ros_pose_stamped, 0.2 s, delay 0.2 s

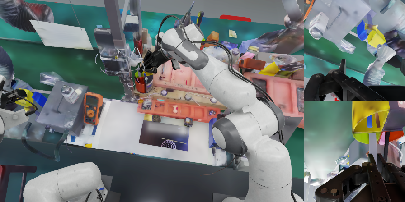R 583 181 223, -25 71 -66, -95 -31 2, 10. L 244 600 424, 38 26 -89, -57 82 0, 87. Camera -12 38 1136, 42 6 -90, 15 -99 0
right_pose: {position: {x: 0.5833, y: 0.1810, z: 0.2230}, orientation: {x: -0.737, y: 0.537, z: 0.337, w: 0.234}}
right_gripper: {position: 0.0101}
left_pose: {position: {x: 0.2436, y: 0.6004, z: 0.4239}, orientation: {x: -0.289, y: 0.928, z: 0.070, w: 0.226}}
left_gripper: {position: 0.0871}

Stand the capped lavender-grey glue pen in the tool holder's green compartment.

right_pose: {position: {x: 0.5884, y: 0.1848, z: 0.2135}, orientation: {x: -0.741, y: 0.536, z: 0.330, w: 0.235}}
right_gripper: {position: 0.0000}
left_pose: {position: {x: 0.2435, y: 0.6004, z: 0.4239}, orientation: {x: -0.289, y: 0.928, z: 0.070, w: 0.226}}
left_gripper: {position: 0.0872}
